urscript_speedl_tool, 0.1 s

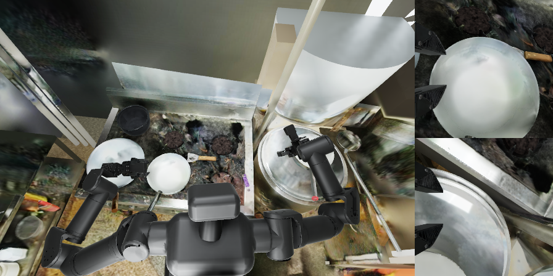R 460 1058 565, -8 92 39, 91 -9 41, 47. L -301 1078 464, 39 84 39, 6 39 -92, 47. Camera 1232, 2 85 52, 100 -3 0

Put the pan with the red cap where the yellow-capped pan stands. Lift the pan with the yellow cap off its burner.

speedl(in_tool([-0.034, 0.052, -0.007, -0.09, -0.25, -0.05]), a=5) # right
rq_move(146) # right
speedl(in_tool([0.015, 0.056, -0.003, -0.27, -0.03, 0.63]), a=5) # left
rq_move(147) # left
